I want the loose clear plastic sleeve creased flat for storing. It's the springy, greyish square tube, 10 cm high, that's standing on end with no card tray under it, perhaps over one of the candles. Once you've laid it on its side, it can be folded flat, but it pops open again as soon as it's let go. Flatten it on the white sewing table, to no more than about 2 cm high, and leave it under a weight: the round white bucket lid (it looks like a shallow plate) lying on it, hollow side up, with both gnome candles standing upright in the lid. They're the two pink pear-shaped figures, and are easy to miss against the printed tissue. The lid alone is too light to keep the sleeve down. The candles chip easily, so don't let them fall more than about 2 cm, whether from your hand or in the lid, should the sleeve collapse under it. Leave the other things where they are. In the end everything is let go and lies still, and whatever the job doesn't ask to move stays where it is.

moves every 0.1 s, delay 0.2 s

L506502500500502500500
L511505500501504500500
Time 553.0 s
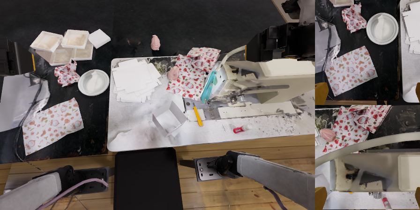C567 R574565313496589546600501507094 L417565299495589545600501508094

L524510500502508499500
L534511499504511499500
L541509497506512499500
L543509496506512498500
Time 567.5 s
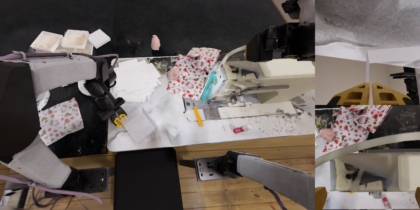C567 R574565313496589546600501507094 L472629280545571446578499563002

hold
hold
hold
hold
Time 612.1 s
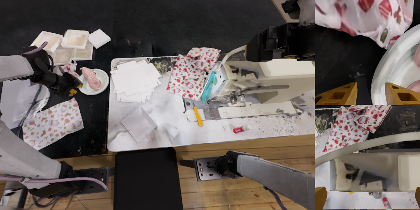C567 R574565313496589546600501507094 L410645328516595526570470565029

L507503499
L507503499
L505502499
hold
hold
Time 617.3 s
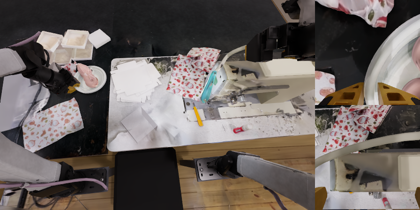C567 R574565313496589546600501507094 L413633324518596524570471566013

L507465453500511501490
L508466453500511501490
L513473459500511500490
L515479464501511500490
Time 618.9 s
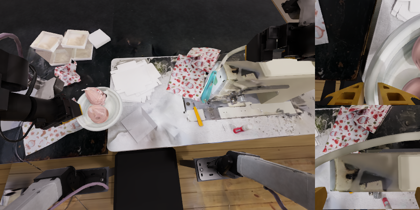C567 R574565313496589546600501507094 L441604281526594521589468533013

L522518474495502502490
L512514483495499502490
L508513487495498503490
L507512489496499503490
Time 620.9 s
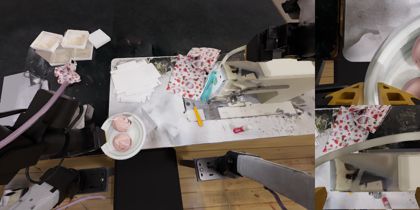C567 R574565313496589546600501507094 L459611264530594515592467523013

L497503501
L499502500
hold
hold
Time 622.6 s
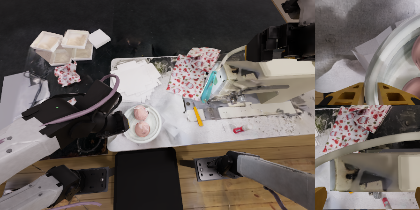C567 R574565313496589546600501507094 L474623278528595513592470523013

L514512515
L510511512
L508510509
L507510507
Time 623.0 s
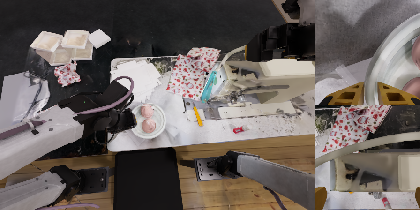C567 R574565313496589546600501507094 L479631282527595513592471525013

L505510504
L503510502
L502508501
L501509499
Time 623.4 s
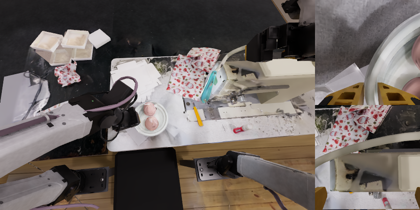C567 R574565313496589546600501507094 L481634285528595514592469524013

L501510499
L500512499
L500510498
L499507498
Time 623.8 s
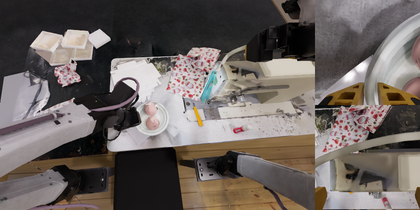C567 R574565313496589546600501507094 L482636286528595515592469524013

L499504498
L499503498
L499503498
L499503498
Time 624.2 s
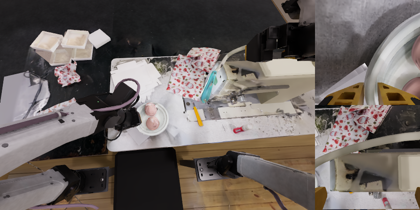C567 R574565313496589546600501507094 L482637286528595514592469525013

L499503498
L499502498
hold
hold
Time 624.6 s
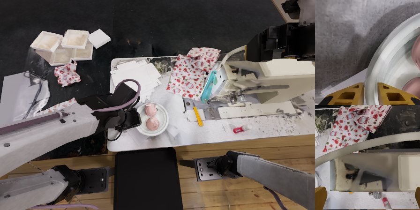C567 R574565313496589546600501507094 L482637285527595514592470525013

hold
L500502500
L500503500
L500502500500500500516
L499502499499500501516
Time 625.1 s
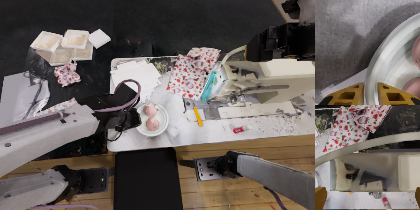C567 R574565313496589546600501507094 L482638285527595514592470525013

L499502499499500501513
L499502499
L499502499
hold
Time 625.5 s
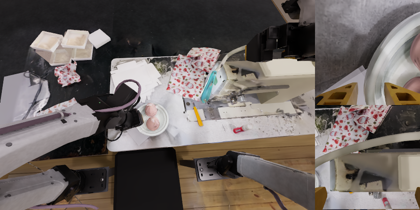C567 R574565313496589546600501507094 L482638286527595514592470524027

L498497499
L497492499
L494481498
L493469500
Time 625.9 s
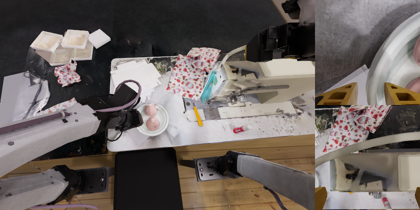C567 R574565313496589546600501507094 L482638285526596513593471525027

L489452503504500497500
L488441506506501496500
L483431509507501495500
L479427509508501495500
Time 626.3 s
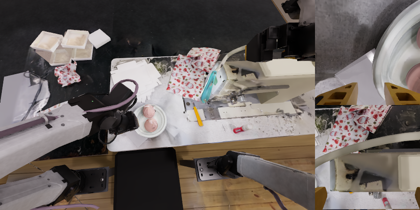C567 R574565313496589546600501507094 L477632280522597508594477526027

L480432508508502494500
L482437507507503494500
L488451505506503495540
L492462505506503495540
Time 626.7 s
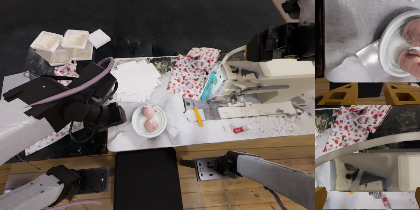C567 R574565313496589546600501507094 L468612280522597510593476528027

L497475504505503495540
L499482504504502496528
L501486503504502496517
L501487503504501496500
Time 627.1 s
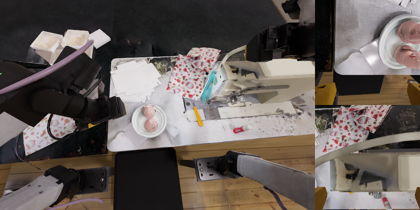C567 R574565313496589546600501507094 L465604281523597511593475526083

L501487503503501496500
L501487503503501496500
L502489503503501497500
L501493501502501498500
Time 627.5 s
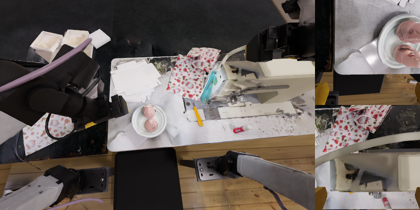C567 R574565313496589546600501507094 L465603281524596512593474525093

L500497500
hold
hold
hold
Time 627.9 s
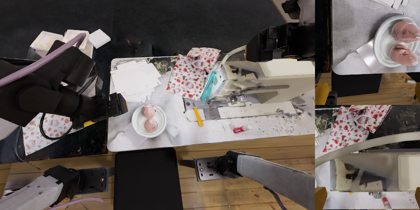C567 R574565313496589546600501507094 L466601281527595513593471524093

hold
hold
hold
hold
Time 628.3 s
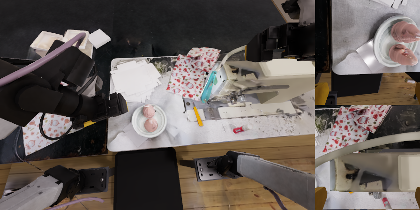C567 R574565313496589546600501507094 L466601281527595513593471524093

hold
hold
hold
hold
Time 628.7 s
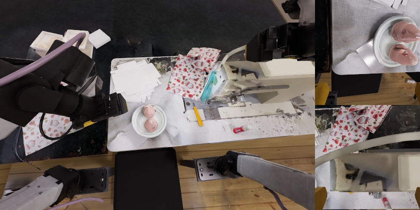C567 R574565313496589546600501507094 L466601281527595513593471524093

hold
hold
hold
hold
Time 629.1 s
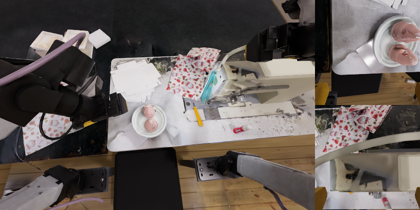C567 R574565313496589546600501507094 L466601281527595513593471524093

done
